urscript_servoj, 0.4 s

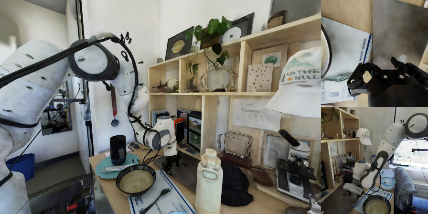R joints -18 34 10 -120 -17 168 92, 629 -64 24, 23 0 -97, 97 5 23, 70. Camera 161 -484 482, 65 75 -12, 76 -65 -1
servoj([-0.3135, 0.5938, 0.1717, -2.1025, -0.2977, 2.9252, 1.5986])
rq_move(52)

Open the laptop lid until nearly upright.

servoj([-0.3408, 0.5583, 0.2143, -2.0607, -0.2670, 2.8529, 1.5799])
rq_move(53)
